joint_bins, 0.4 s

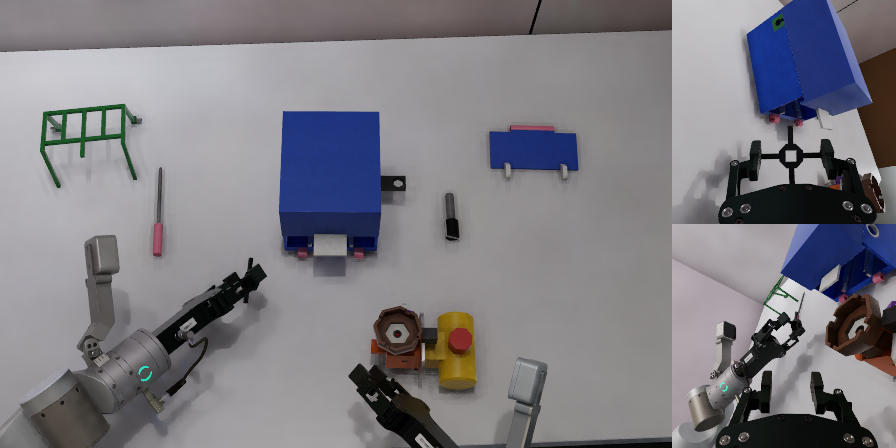R joints 13 63 -65 -126 102 -26 -2, 389 -86 111, 81 58 -11, 21 -46 -86, 35. L joints -24 44 45 -95 -104 16 5, 534 54 68, 66 -70 -27, -23 -53 82, 55. Camera 114 -25 1039, 45 -4 -89, -9 -100 0

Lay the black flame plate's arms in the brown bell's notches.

121 71 121 141 150 92 112 123 178 119 115 97 100 77 118 53
